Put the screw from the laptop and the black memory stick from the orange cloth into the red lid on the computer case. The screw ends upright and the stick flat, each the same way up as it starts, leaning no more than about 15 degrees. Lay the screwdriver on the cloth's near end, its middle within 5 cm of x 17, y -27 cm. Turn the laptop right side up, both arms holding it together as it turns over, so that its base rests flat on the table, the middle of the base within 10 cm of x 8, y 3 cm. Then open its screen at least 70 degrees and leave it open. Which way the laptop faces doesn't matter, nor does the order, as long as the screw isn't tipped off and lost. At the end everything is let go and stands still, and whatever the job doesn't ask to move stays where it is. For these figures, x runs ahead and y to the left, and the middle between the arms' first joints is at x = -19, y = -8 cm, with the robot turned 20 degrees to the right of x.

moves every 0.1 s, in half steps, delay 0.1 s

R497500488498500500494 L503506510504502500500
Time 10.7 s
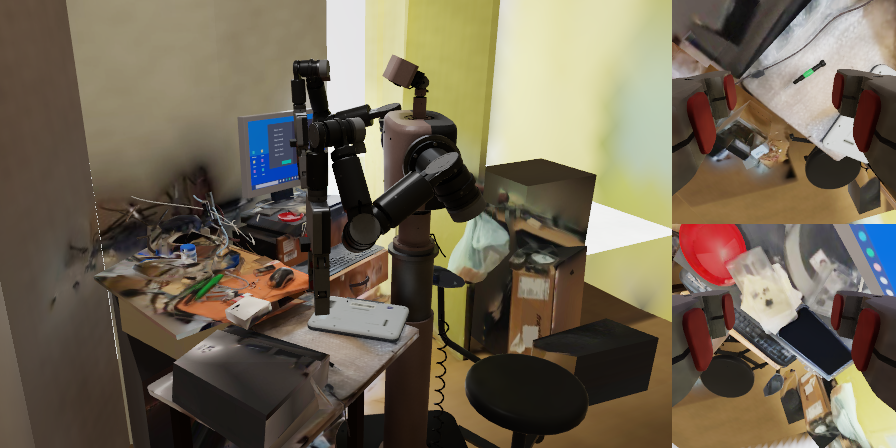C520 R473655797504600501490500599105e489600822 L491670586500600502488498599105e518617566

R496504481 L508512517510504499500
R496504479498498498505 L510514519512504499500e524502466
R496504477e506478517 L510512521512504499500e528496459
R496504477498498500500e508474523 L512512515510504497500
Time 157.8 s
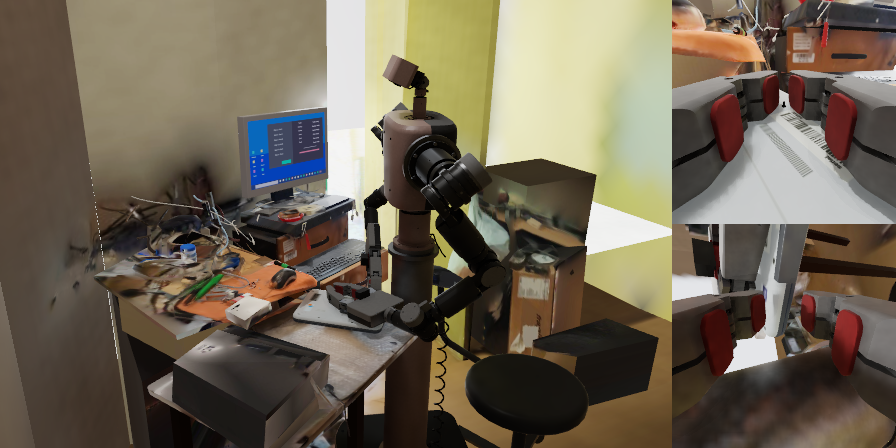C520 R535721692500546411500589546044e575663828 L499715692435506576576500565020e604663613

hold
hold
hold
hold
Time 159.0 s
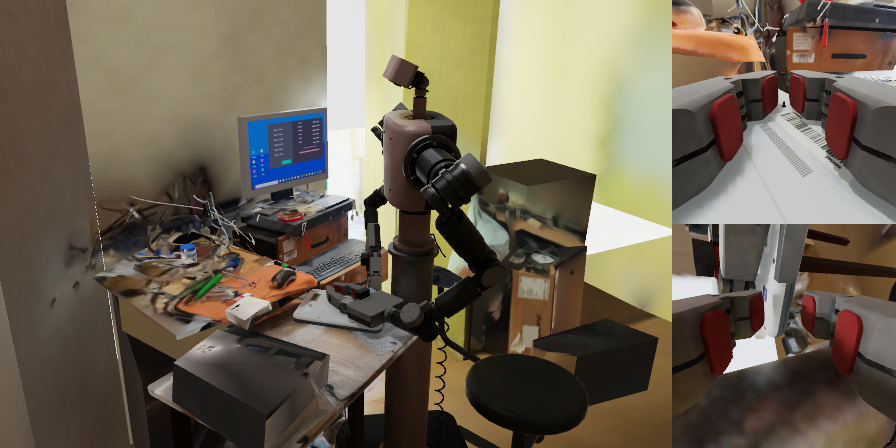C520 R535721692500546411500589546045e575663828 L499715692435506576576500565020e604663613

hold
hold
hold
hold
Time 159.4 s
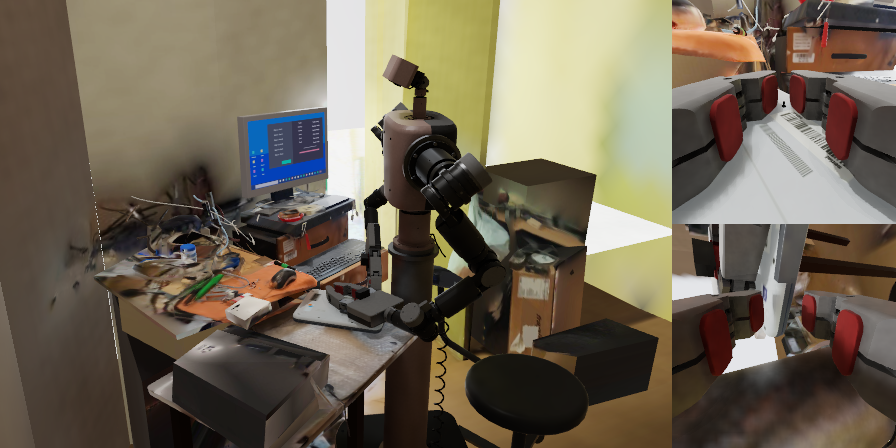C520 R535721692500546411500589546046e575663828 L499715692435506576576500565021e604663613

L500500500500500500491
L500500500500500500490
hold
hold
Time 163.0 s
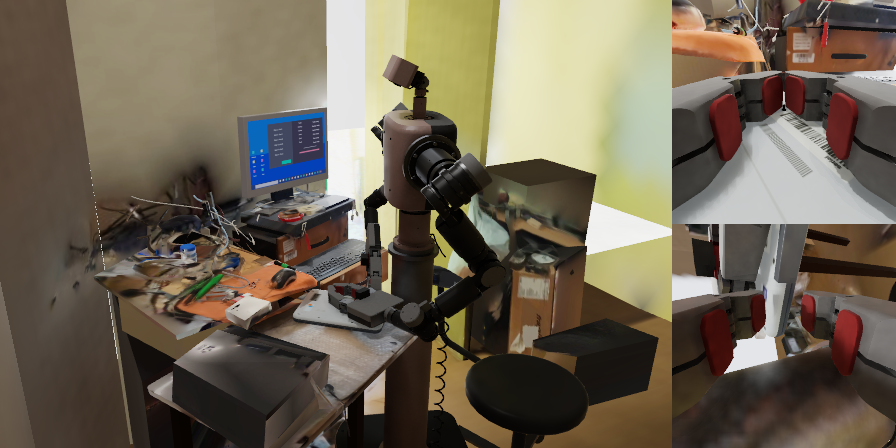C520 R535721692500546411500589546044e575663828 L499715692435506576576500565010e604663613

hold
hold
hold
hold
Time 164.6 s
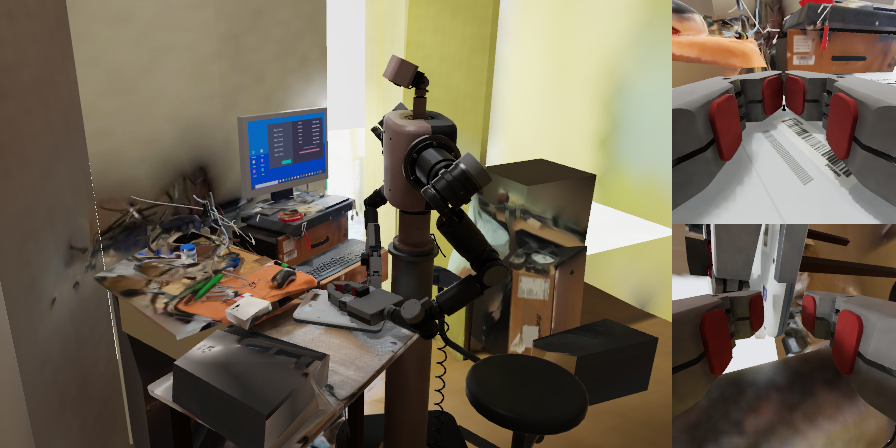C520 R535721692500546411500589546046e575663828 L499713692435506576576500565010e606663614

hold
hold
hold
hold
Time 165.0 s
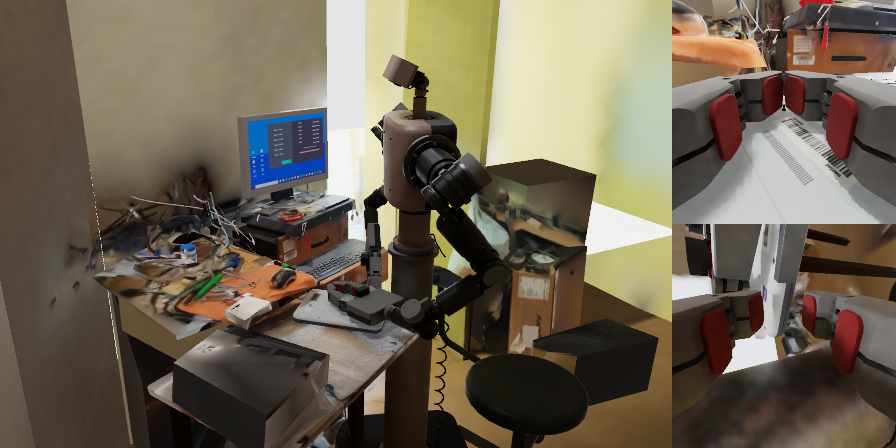C520 R535721692500546411500589546045e575663828 L499713692435506576576500565010e606663614

hold
hold
hold
hold
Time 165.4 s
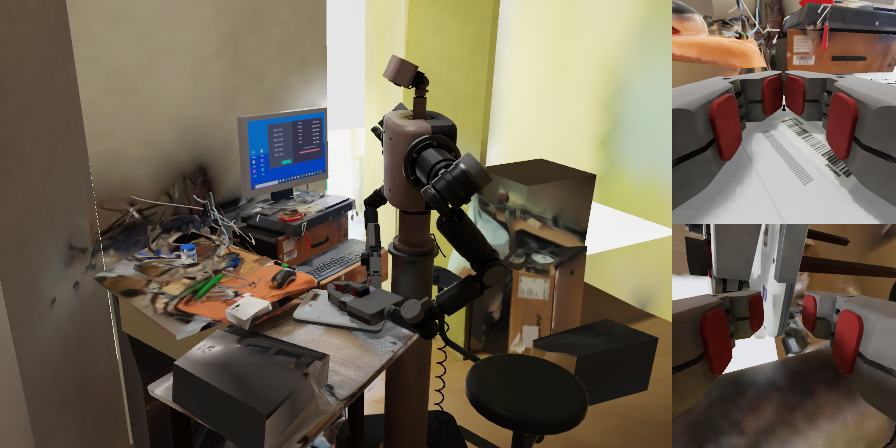C520 R535721692500546411500589546046e575663828 L499713692435506576576500565010e606663614

hold
hold
hold
hold
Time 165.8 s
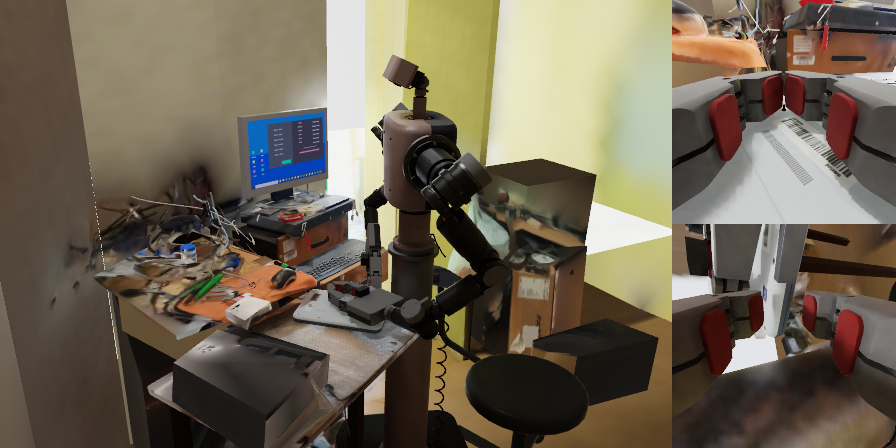C520 R535721692500546411500589546046e575663828 L499713692435506576576500565010e606663614

hold
hold
hold
hold
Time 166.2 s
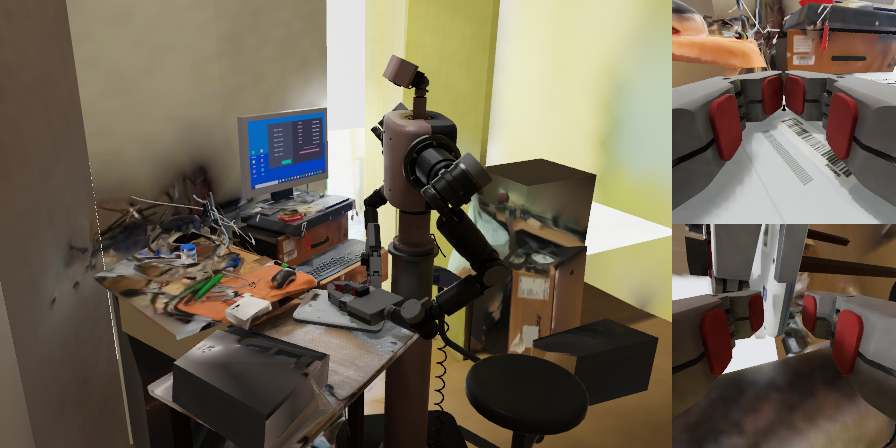C520 R535721692500546411500589546046e575663828 L499713692435506576576500565010e606663614

hold
hold
hold
hold
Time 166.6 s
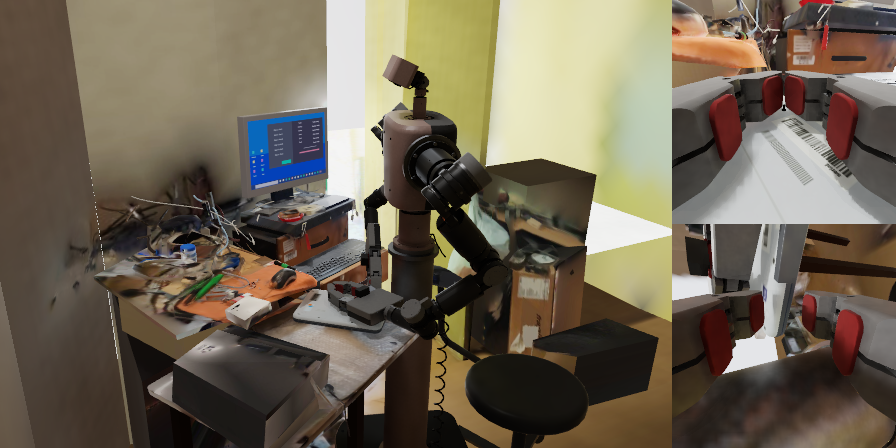C520 R535721692500546411500589546046e575663828 L499713692435506576576500565010e606663614

hold
hold
hold
hold
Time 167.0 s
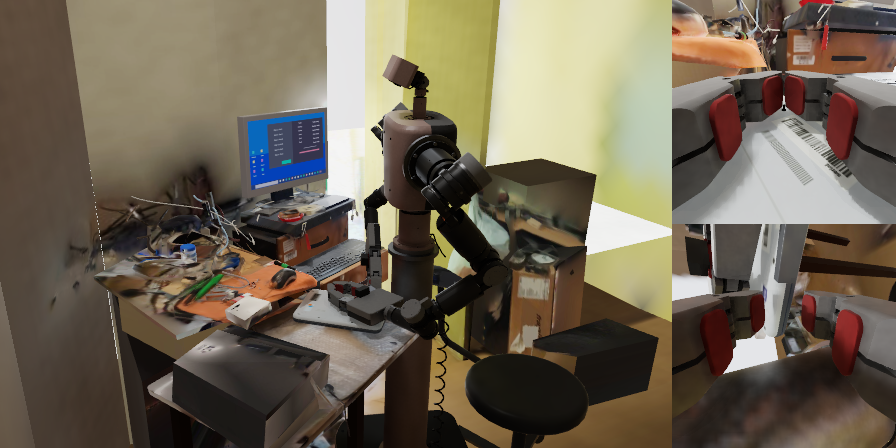C520 R535721692500546411500589546046e575663828 L499713692435506576576500565010e606663614

hold
hold
hold
hold
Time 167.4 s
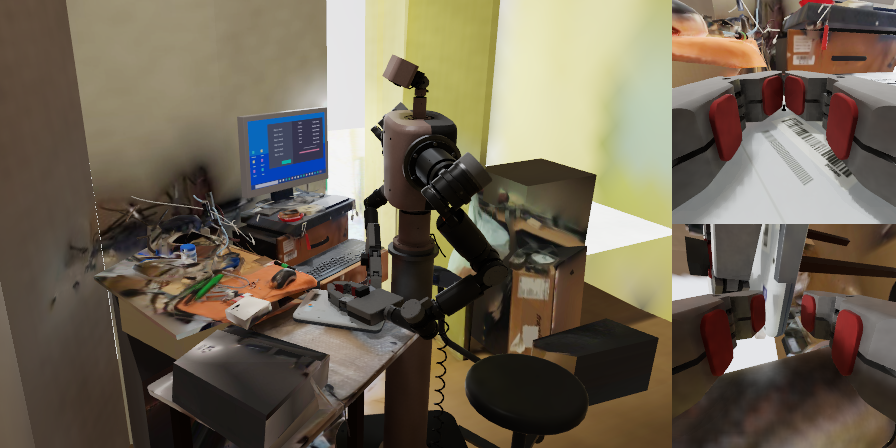C520 R535721692500546411500589546045e575663828 L499713692435506576576500565010e606663614

hold
hold
hold
hold
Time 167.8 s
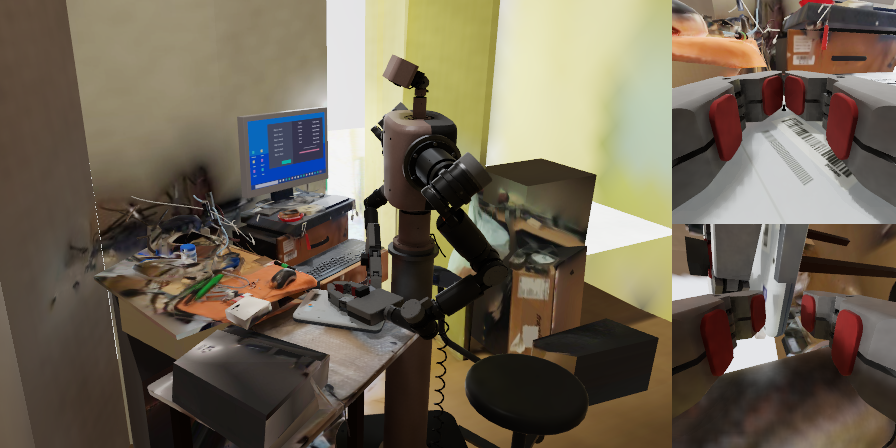C520 R535721692500546411500589546043e575663828 L499713692435506576576500565010e606663614

hold
hold
hold
hold
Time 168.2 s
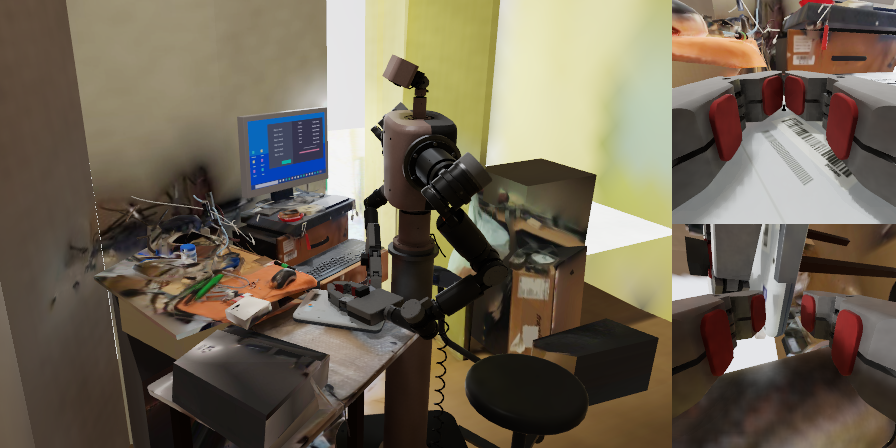C520 R535721692500546411500589546044e575663828 L499713692435506576576500565010e606663614

hold
hold
hold
hold
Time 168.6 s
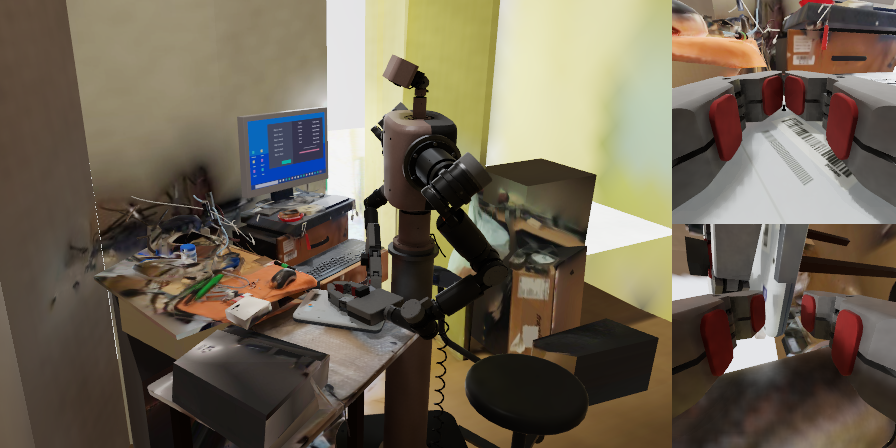C520 R535721692500546411500589546044e575663828 L499713692435506576576500565010e606663614

hold
hold
hold
hold
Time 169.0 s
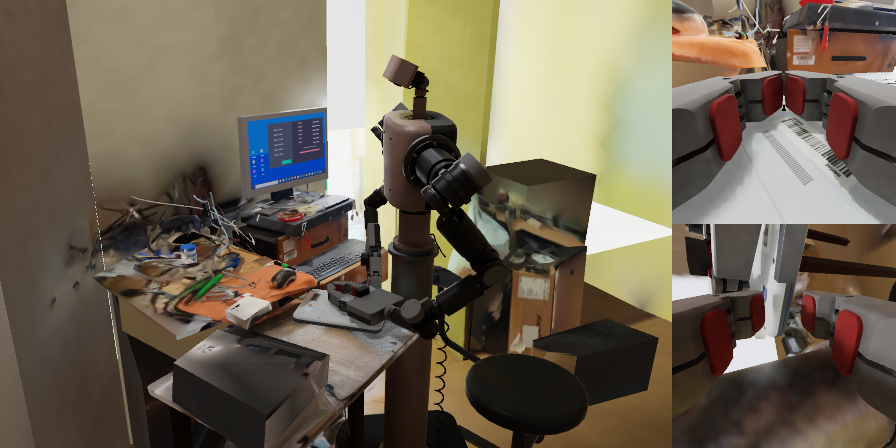C520 R535721692500546411500589546044e575663828 L499713692435506576576500565010e606663614

hold
hold
hold
hold
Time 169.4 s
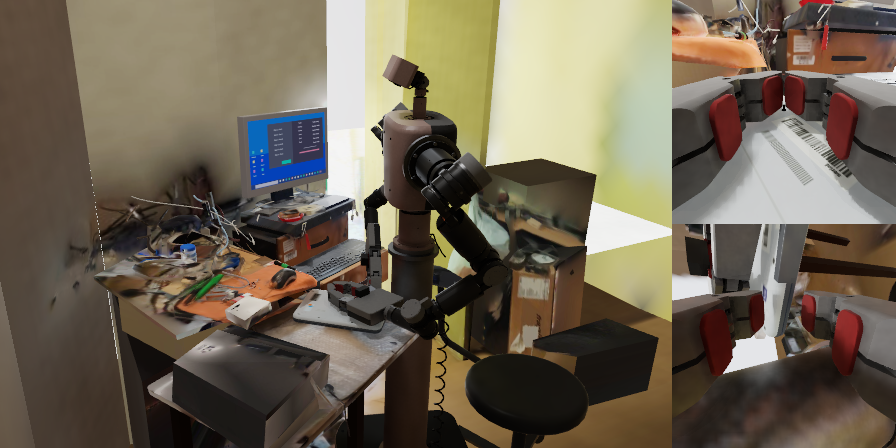C520 R535721692500546411500589546044e575663828 L499713692435506576576500565010e606663614

hold
hold
hold
hold
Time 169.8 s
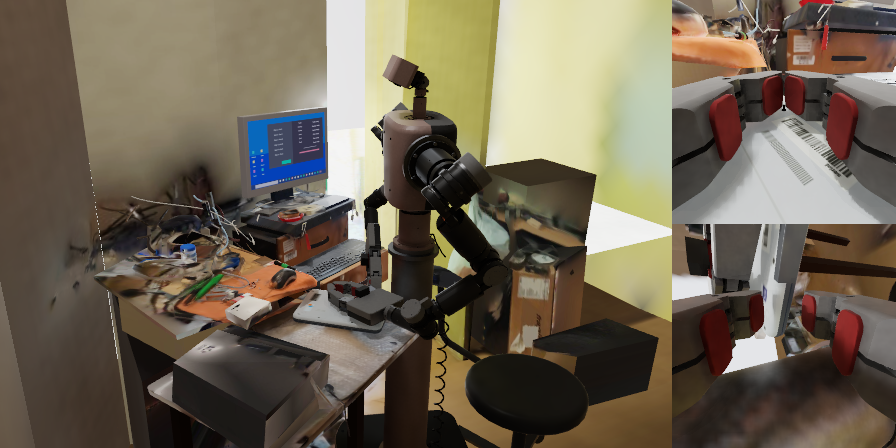C520 R535721692500546411500589546046e575663828 L499713692435506576576500565010e606663614

hold
hold
hold
hold
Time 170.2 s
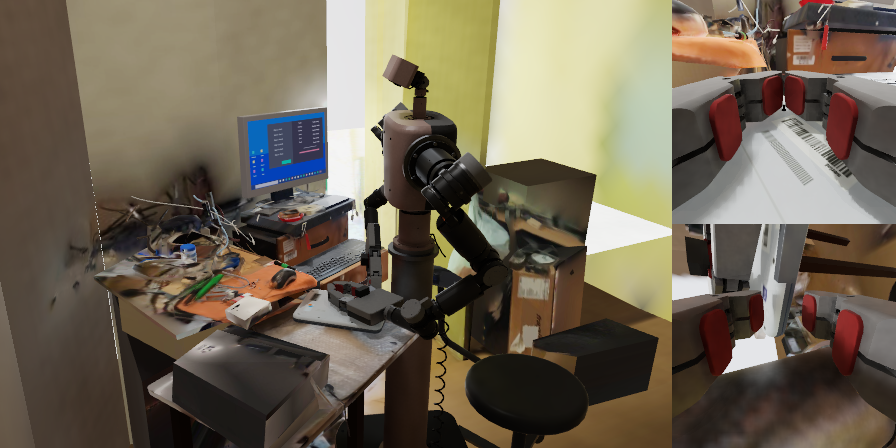C520 R535721692500546411500589546046e575663828 L499713692435506576576500565010e606663614

hold
hold
hold
hold
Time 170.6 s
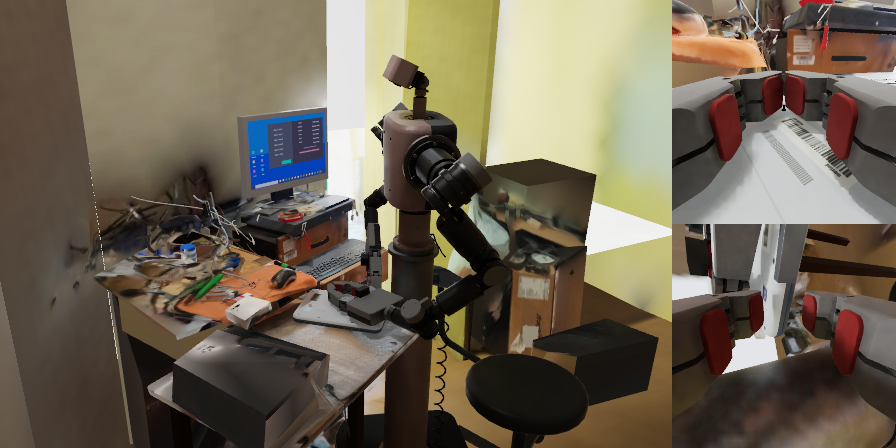C520 R535721692500546411500589546046e575663828 L499713692435506576576500565010e606663614

hold
hold
hold
hold
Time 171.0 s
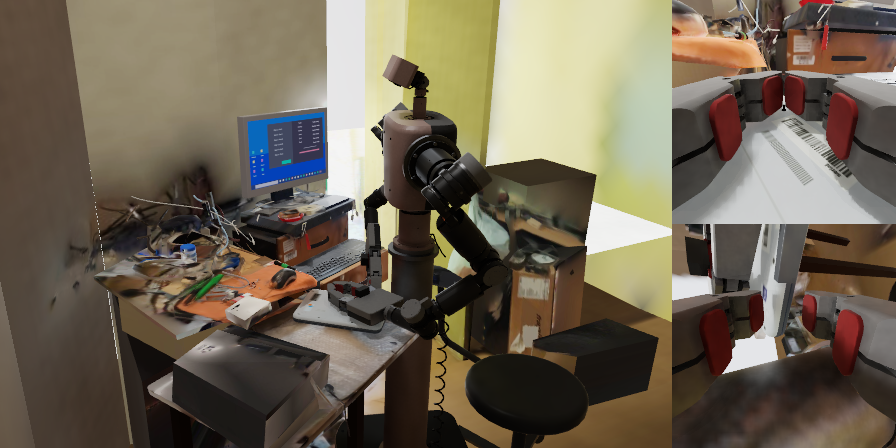C520 R535721692500546411500589546046e575663828 L499713692435506576576500565010e606663614

hold
hold
hold
hold
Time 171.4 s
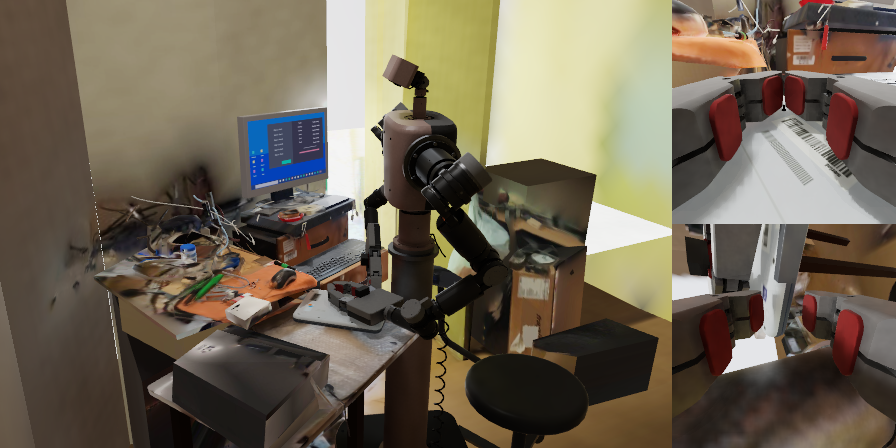C520 R535721692500546411500589546047e575663828 L499713692435506576576500565010e606663614

hold
hold
L500506500
L500508500
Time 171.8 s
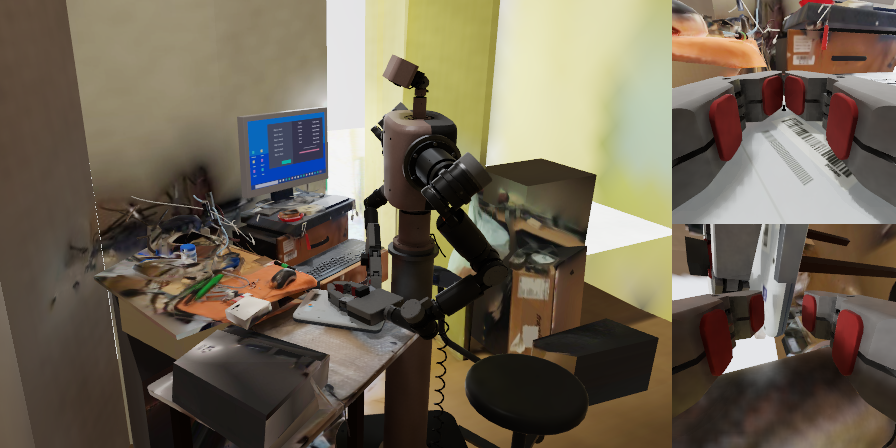C520 R535721692500546411500589546046e575663828 L499713692435506576576500565010e606663614

L500506502
L500504500
L500504500
L500502500500500500530
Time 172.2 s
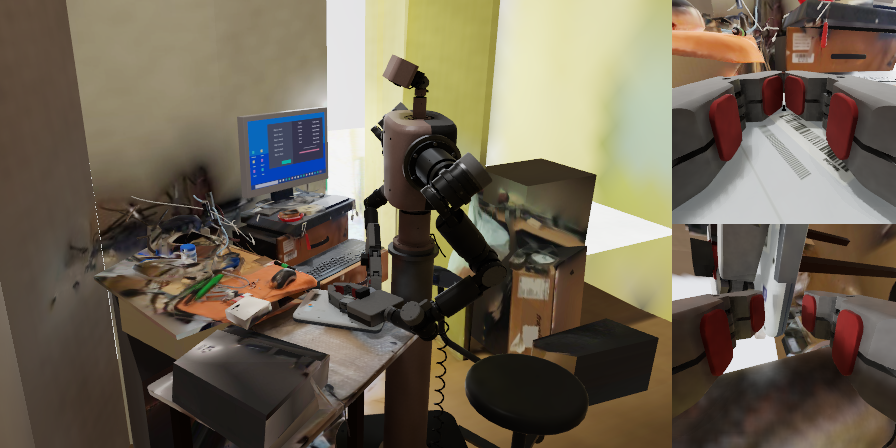C520 R535721692500546411500589546046e575663828 L499715692435506576576500565010e605663613

L500500500500500500530
L498500500500500500509
hold
hold
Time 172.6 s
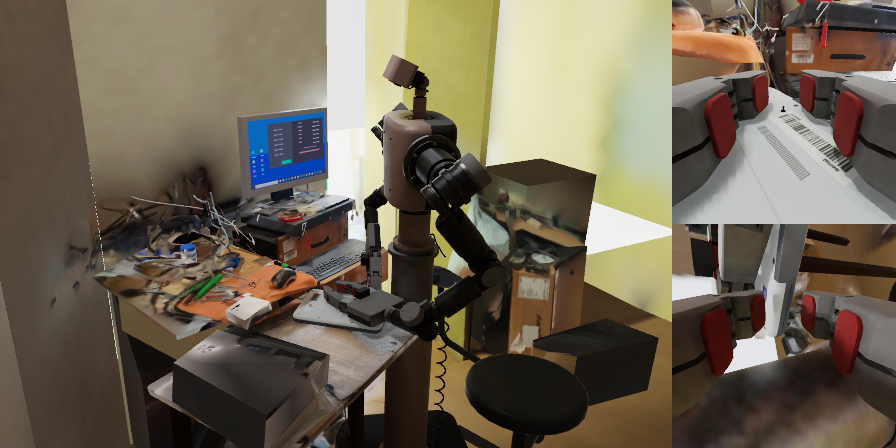C520 R535721692500546411500589546045e575663828 L499714692436506576576500564037e605663613

hold
hold
hold
hold
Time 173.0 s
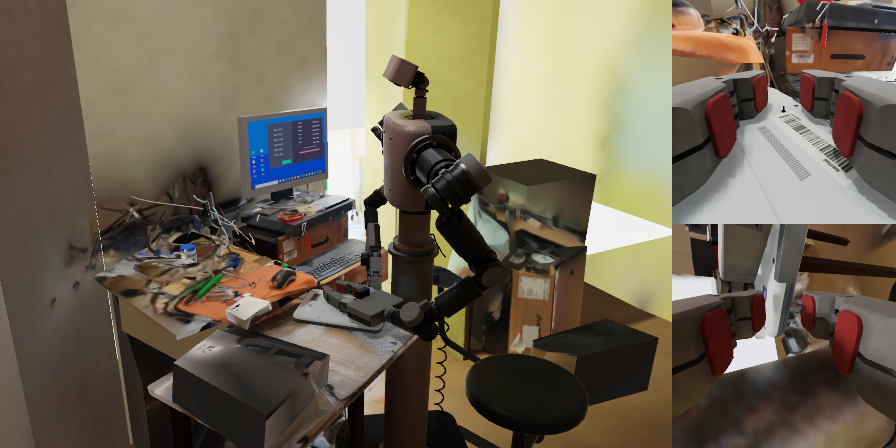C520 R535721692500546411500589546045e575663828 L499714692436506576576500564038e605663613

hold
hold
hold
hold
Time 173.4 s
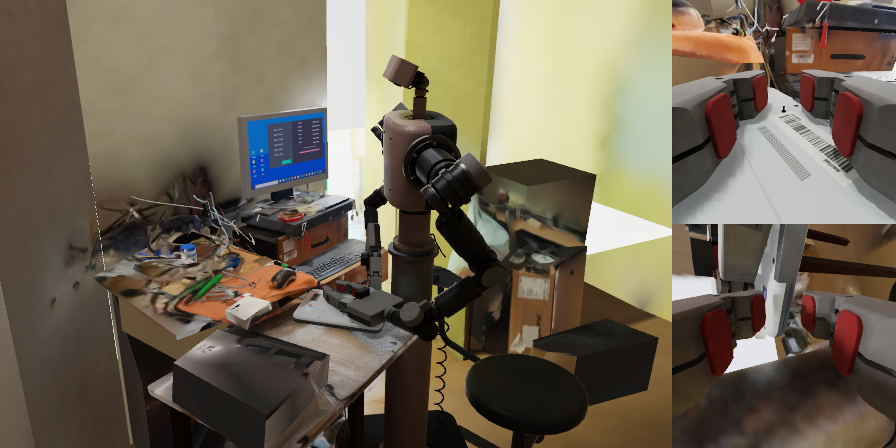C520 R535721692500546411500589546044e575663828 L499714692436506576576500564039e605663613

hold
hold
hold
hold
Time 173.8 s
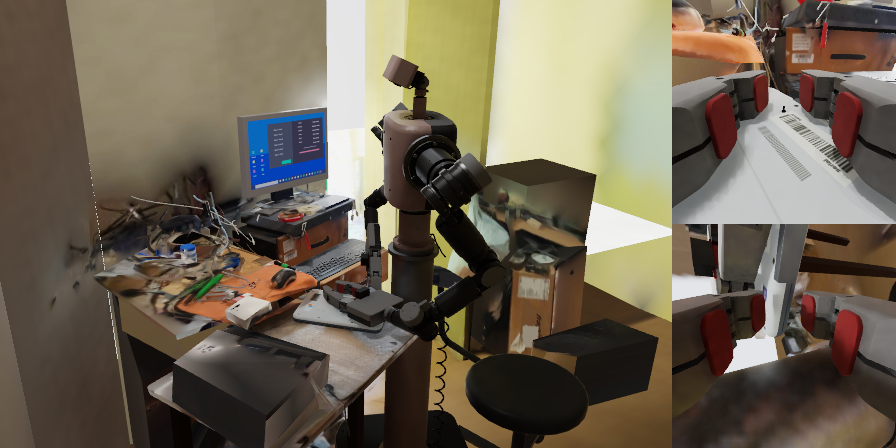C520 R535721692500546411500589546044e575663828 L499714692436506576576500564038e605663613

hold
hold
hold
hold
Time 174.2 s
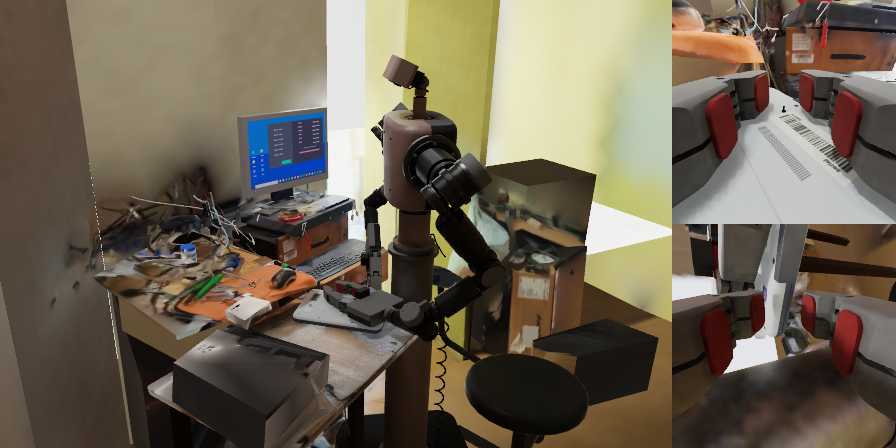C520 R535721692500546411500589546044e575663828 L499714692436506576576500564038e605663613

hold
hold
hold
hold
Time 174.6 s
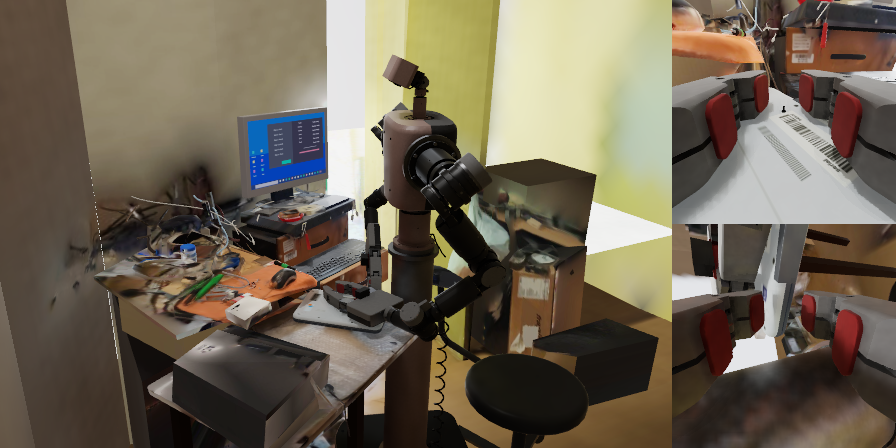C520 R535721692500546411500589546044e575663828 L499714692436506576576500564038e605663613

hold
hold
hold
hold
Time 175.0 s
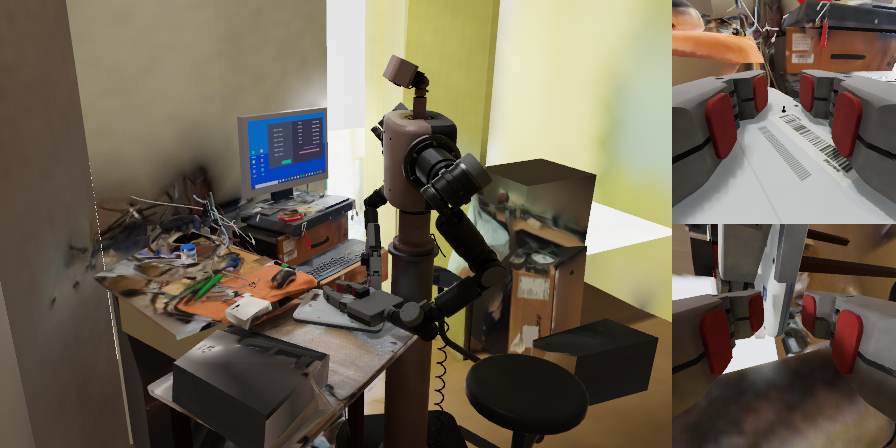C520 R535721692500546411500589546045e575663828 L499714692436506576576500564039e605663613

hold
hold
hold
hold
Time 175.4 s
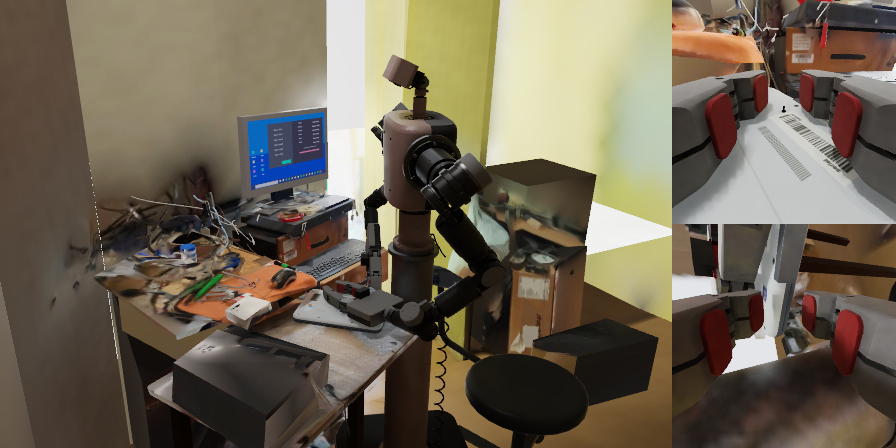C520 R535721692500546411500589546045e575663828 L499714692436506576576500564039e605663613

hold
hold
hold
hold
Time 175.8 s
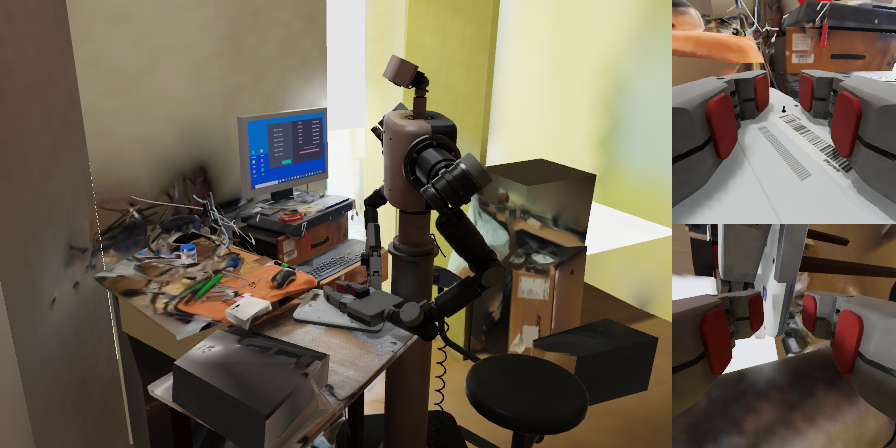C520 R535721692500546411500589546047e575663828 L499714692436506576576500564037e605663613

hold
hold
hold
hold
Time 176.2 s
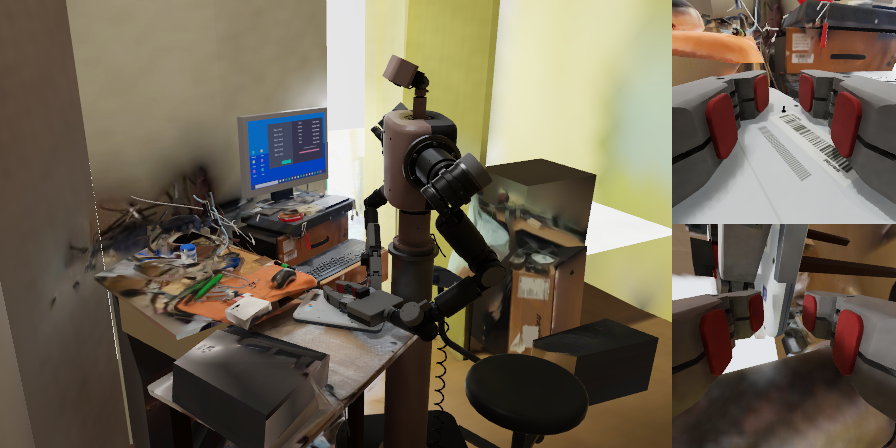C520 R535721692500546411500589546046e575663828 L499714692436506576576500564037e605663613

hold
L502500496
L505500494
L504500496
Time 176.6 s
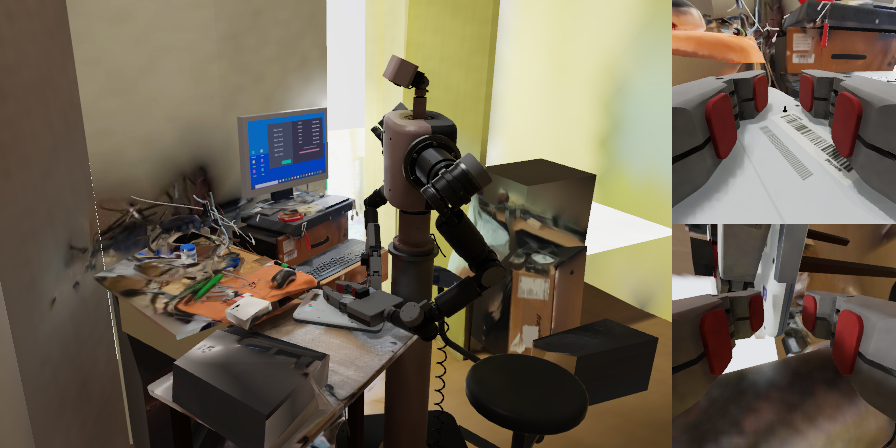C520 R535721692500546411500589546046e575663828 L499714692435506576576500565039e605663613

L504500496
L502500496
L502502496
L502500496e503500488
